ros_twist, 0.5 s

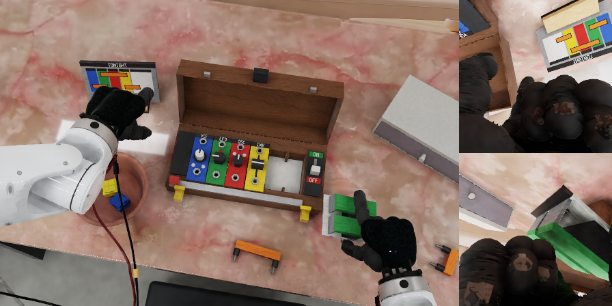R 329 -255 92, 38 42 -82, -92 10 -38, 74, tips -16 -100 206, -13 -197 204, 8 -122 129, 21 -120 123, 31 -118 111. L 451 207 175, 24 -40 -89, 95 26 14, 42, tips -14 116 191, -13 173 194, -1 122 126, 9 123 120, 18 125 101. Camera 85 -24 957, 38 6 -93, 15 -99 0

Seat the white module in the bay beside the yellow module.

right_twist: {linear: {x: 0.134, y: 0.189, z: 0.110}, angular: {x: 1.54, y: -0.05, z: 0.52}}
right_gripper: {position: 0.061}
right_thumb: {thumb_x: 0.000, thumb_y: 0.000, thumb_z: 0.000}
right_index: {index_x: 0.000, index_y: 0.000, index_z: 0.000}
right_middle: {middle_x: 0.000, middle_y: 0.000, middle_z: 0.000}
right_ring: {ring_x: 0.000, ring_y: 0.000, ring_z: 0.000}
right_little: {little_x: 0.000, little_y: 0.000, little_z: 0.000}
left_twist: {linear: {x: -0.041, y: -0.215, z: -0.014}, angular: {x: -1.28, y: 0.95, z: 0.35}}
left_gripper: {position: 0.041}
left_thumb: {thumb_x: 0.000, thumb_y: 0.000, thumb_z: 0.000}
left_index: {index_x: 0.000, index_y: 0.000, index_z: 0.000}
left_middle: {middle_x: 0.000, middle_y: 0.000, middle_z: 0.000}
left_ring: {ring_x: 0.000, ring_y: 0.000, ring_z: 0.000}
left_little: {little_x: 0.000, little_y: 0.000, little_z: 0.000}
